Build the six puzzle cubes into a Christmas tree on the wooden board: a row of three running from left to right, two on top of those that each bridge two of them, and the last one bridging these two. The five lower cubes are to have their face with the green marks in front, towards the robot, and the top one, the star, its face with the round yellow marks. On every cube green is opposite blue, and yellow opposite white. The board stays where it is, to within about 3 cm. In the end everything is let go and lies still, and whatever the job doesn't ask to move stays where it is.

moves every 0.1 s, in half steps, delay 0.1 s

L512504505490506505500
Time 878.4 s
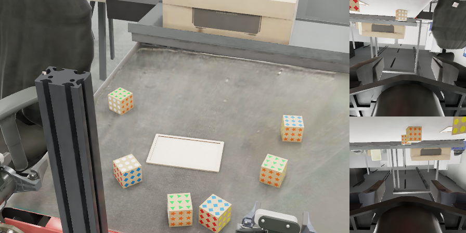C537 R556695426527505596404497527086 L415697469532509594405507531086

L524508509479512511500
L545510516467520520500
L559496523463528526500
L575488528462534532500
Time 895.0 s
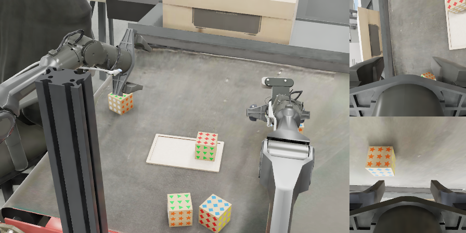C537 R572710528507564577400500509086 L482667522552558563477581445085

R569432490526500495500 L502500504
R556454497520498495500 L502500504
R538446510518498495500
R521430519518498495500 L502502504
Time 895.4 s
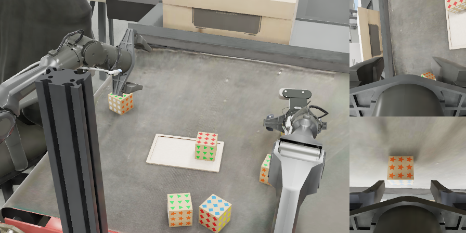C537 R584718527507562578400500510086 L482667522552557563477581445085

R510406531522498495500
R506386540524498495500
R504378544526498495500
R502378544524498495500
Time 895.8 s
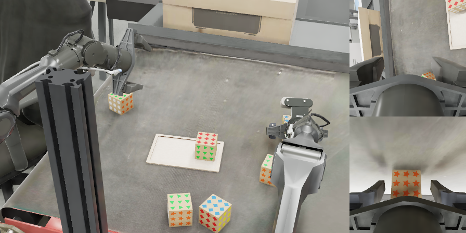C537 R587726530508562578401500510086 L482667522552557563478581446085

R496376532524496495460
R493370520522496497460
R489364511522496497460
R489358511522496497460
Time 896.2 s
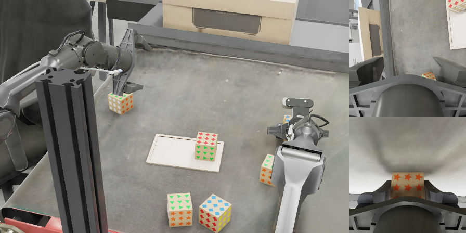C537 R588728533509562578401500511055 L483667522552557564477581446085

R489358509522496495460
R489358509522496495460
R490326505524496495490
R488292503526494495490
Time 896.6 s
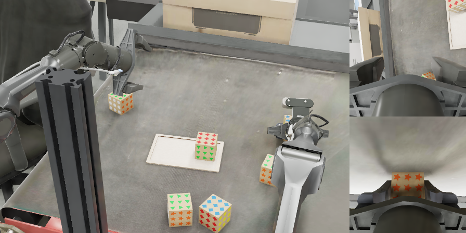C537 R588728533509562578401500512055 L483667522552557564477581446085

R480256495528496499490
R473226487532500502490
R457222476535504512490
R444236465535508522490
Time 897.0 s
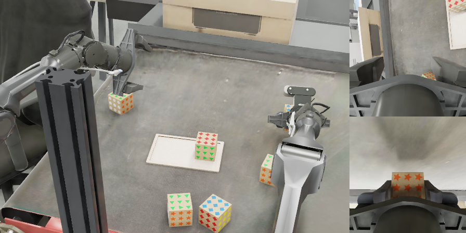C537 R587716533508561578401497512055 L483667522552557564477581446085

R409272447527512550490
R382308428518518573490
R354344414505522592490
R339364407496526606490
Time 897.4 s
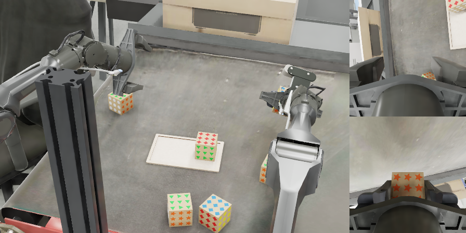C537 R575700526500561579408470524055 L483667522552557564477581446085

R331380405486528609490
R329390401480530611490
R329398399470532607490
R329406397462530604490
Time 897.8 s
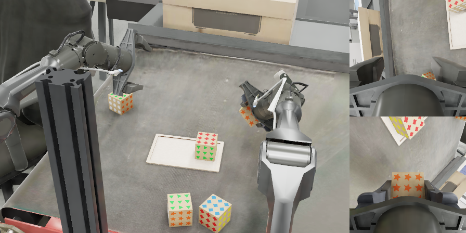C537 R550698513479569569446433551055 L483667522552557564477581446085

R327416395453530600490
R327424391445530595490
R331446391435528587490
R335464393426526578490
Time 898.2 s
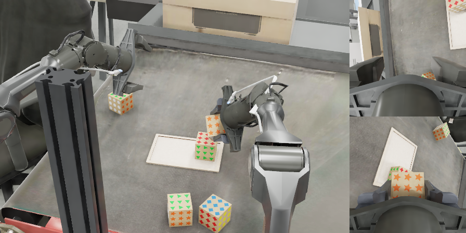C537 R525700499458574552496441581055 L483667522552557564477581446085

R365486407429518562490 L502508492505512514500
R390504420435512547490 L505516486515522529500
R417518438446506533490 L509528476527540552500
R437524449453502526490 L512540467534552568500
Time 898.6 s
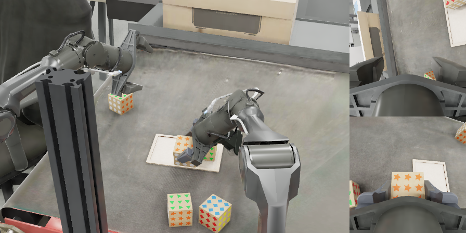C537 R505710488444578529523481596055 L483668522552558563467581452085

R452508461471498521490 L512548463540562580500
R462492470485496519490 L512552463544568584500
R469470478497494518490 L512554463544572584500
R471456482503492516490 L512556463544574584500
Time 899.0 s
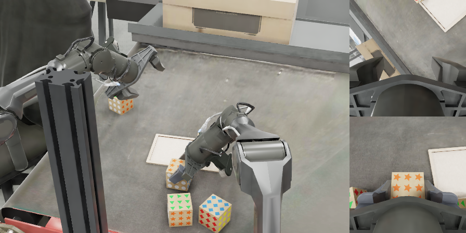C537 R502724485442580516528501596055 L486674516549565558426567489085

R473442485505490514514 L510556462544576584500
R475440481503490514512 L508556462542576584500
R489410473505490514510 L506552462542578582500
R500372468507490514500 L504552462540580582500
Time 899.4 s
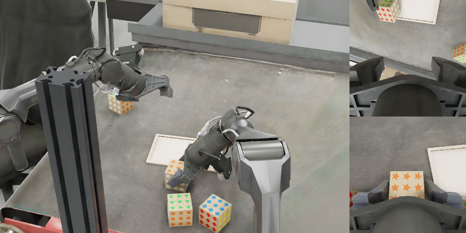C537 R501726486442579517530501596066 L489682509545571554411527538085

R512352463511486511500 L504550462540582580500
R528346461516484503500 L502550462538582580500
R556366467533472482520 L500552462538582580500
R576388470546464460520 L498552462536584580500
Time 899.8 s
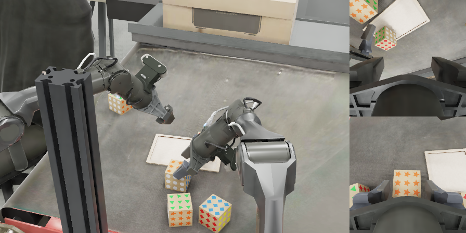C537 R506717485443580519527497596071 L491689503540577550438482576085

R600402473557448439510 L498552462534584580500
R615410476562440425500 L496550464534586580500
R625414479559432415500 L494550464532586578500
R631414479555432409500 L492548464532586578500
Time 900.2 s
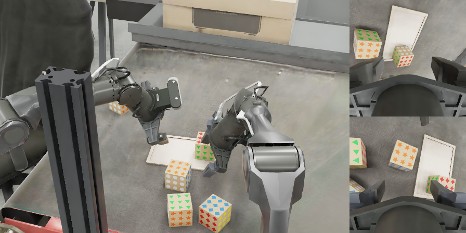C537 R523710484466590529494467594085 L493696497533581548494452587085

R635412479545430404500 L492548466530586578500
R637410481537430400500 L492548466530586578500
R635410481527432399500 L490546465528586578500
R633408481519434399500 L488546467528588580500
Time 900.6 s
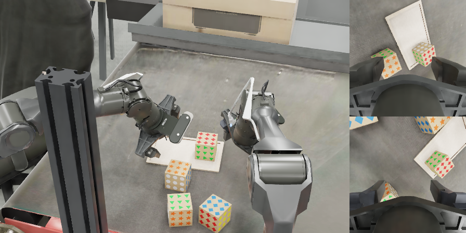C537 R544705483498591541441466573085 L496702491527584546555447565085

R613414482513448415500 L486546467528588580500
R593420483508460428500 L486546469526588579500
R561428483508478454500 L483544471524584577500
R537434484509490474500 L481542471524582575500
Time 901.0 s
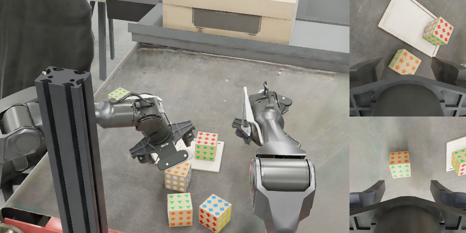C537 R559701483521586546413495549085 L498708486521586547593468517085

R525436485511498487500 L479534477521568565500
R519436485511500491500 L477528483517554557500
R519436485511500491500 L472520493512530541500
R519436485510500493500 L468512500506512530500
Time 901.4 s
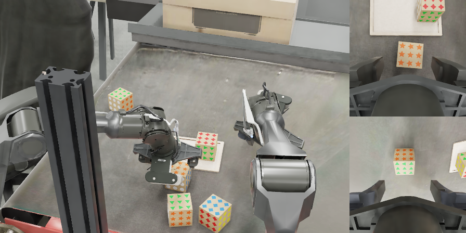C537 R561701483523585547411499546085 L501712482518586547597493475085

R519436485510502493500 L466508504503500522500
R519436485510502493500 L464506504503496518500
R517436485510502493500 L466502504503494516500
R517436485510502493500 L468502504503494516500
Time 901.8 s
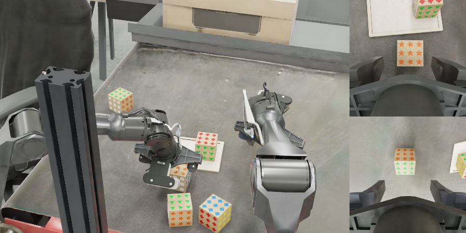C537 R561701483524585547411500545085 L501714481517586548595498470085

R517438485510502493500 L468502504501494516500
R517436485510502493500 L466502506501494516500
R517436485510502493500 L466502506503494516500
R517436485510502493500 L468502506501494514500
R517436485510502493500 L468502506501494514500
R517436485510502493500 L468502506503494514500
R515446487510502493500 L468502506501494514500
R513464491506502494500 L468502506501494514500
R508482496 L468502506503494514500
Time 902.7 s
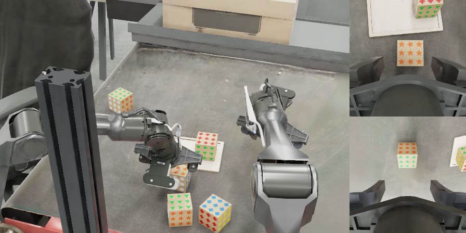C537 R562694482526583550411500546085 L500714481517586548595498470085

R504492498 L468502506501494514500
R504492498 L468502504501494514500
R504494498 L468502506503494514500
R502494498 L468502506501494514500
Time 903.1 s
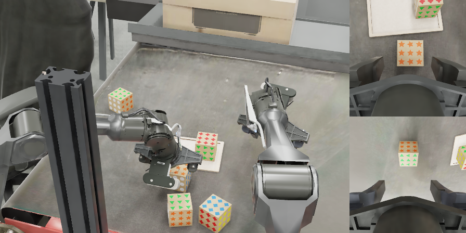C537 R563694481526582550411500546085 L500714481517586548595498470085

R502494498 L468502504501494514500
R504494498 L468502506503494514500
R504494498 L468502506503494514500
R502494498 L468502506501494514500
R502494498 L468502506501494514500
R502494498 L468502506501494514500
R502494498 L468502504501494514500
R502494498 L468502504501494514500
R502494500 L468502506501494514500
R502496500 L468502506501494514500
L468502506501494514500
L470518508503494516500
L473532511503492518500
L477546515501490518500
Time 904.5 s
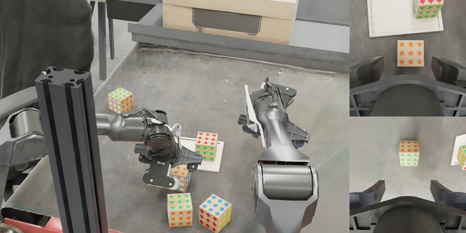C537 R563693481527582550411501546085 L500714481516586548596499470085

L479554517501490516500
L481546519501492514500
L481538523503492510500
L481534523501492510500
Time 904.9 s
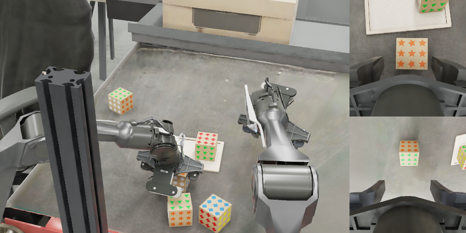C537 R563693481527582550411501546085 L501722483512587548596503472085

L481532523501492510500
L477522517501494510460
L477508513502494508460
L477500511504494508460
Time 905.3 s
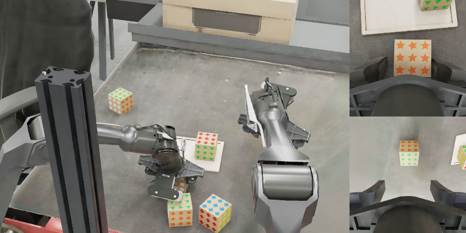C537 R563693481527582550411501546085 L501727485511587548596503472063

L474500509504494508460
L474500509504494508460
L476500509502494508460
L472468509502494508490
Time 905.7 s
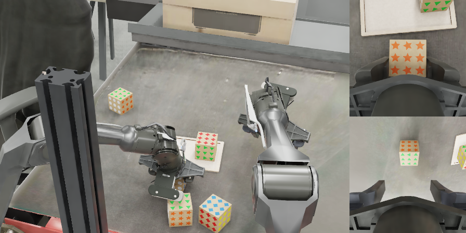C537 R563693481527582550411501546085 L502727485511587548596503472056

L467436510504492508490
L471408519489478489490
L475388525472464468490
L482390533455450446490
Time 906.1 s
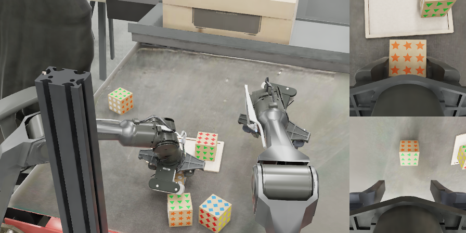C537 R563693481527582550411501546085 L502720486513588546597498477056

L488402537443442433490
L492420538434438428490
L498430536430436424490
L506444534426436426490
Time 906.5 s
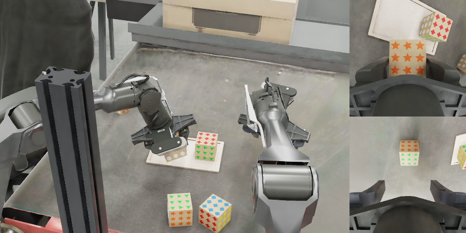C537 R563693481527582550411501546085 L500708495532591527592463515056

L512452535422436426490
L514462537418436430490
L516472537416436429490
L516486537411438433490
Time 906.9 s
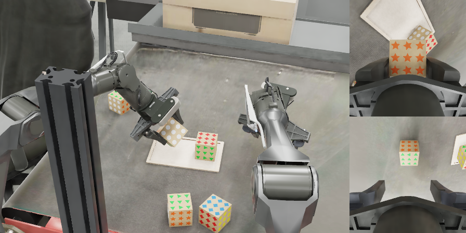C537 R563693481527582550411501546085 L500705503557582511560450563056

L514492537407438433490
L514496537407442437490
L514494537409442437490
L515488527425454446490
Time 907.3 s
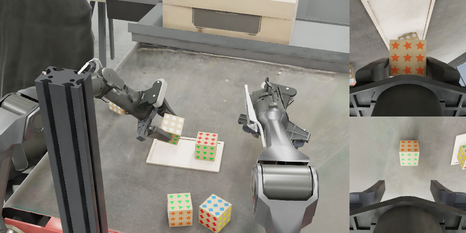C537 R563693481527582550411501546085 L500709512576565505517473595056

L515480519438464453490
L518468501460480464490
L517456489473492473490
L517452479483502477490
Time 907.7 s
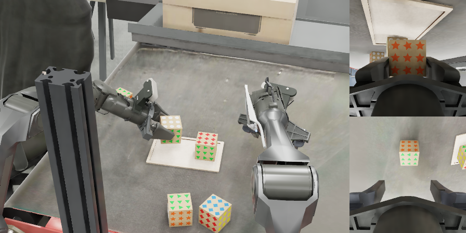C537 R563693481527582550411501546085 L500714519583555510491496600056

L517450477485504479490
L515450477487506481490
L515450475487506481490
L517450475487506479490
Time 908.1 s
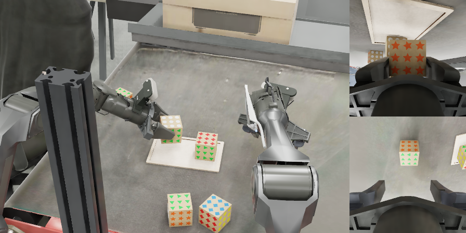C537 R563693481527582550411501546085 L500714519583554510490498599056

L515450477489506479490
L515450477489506481490
L515450475489506481490
L515450475489506479490
L515450477489506479490
L515452477489506481490
L515450475489506481490
L515450475489506481490
L515452477489506481490
L515450475489506481490
L515450475489506481490
L515450475489506481490
L515450477489506481490
L515452475489506481490
L515454477491506481490
L515454477491506481490
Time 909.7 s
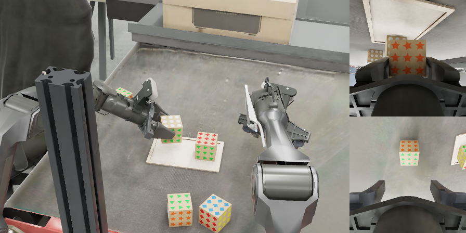C537 R563693481527582550411501546086 L500714519584554510489498599056

L513456477491508483490
L513458477491508483490
L513458477491508483490
L513458477491506483490
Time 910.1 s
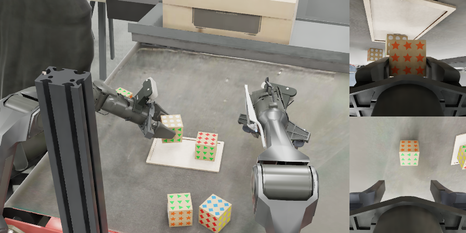C537 R563693481527582550411501546086 L500714519584553510489499599056

L511458479491506483490
L513458479491506483490
L513458477491506485490
L511458479491506485490
L511458479493506484490
L513458477493508484490
L521460475491518483490
L532460472491528481490
L542466466491542480490
L546476460491552480490
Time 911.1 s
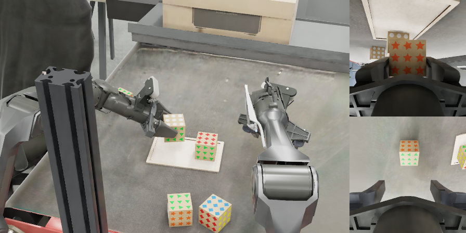C537 R563693481527582550411501546086 L503713519586551504495500600056

L542484460493550482490
L534488464495542482490
L526488465493528484490
L522486465493520484490
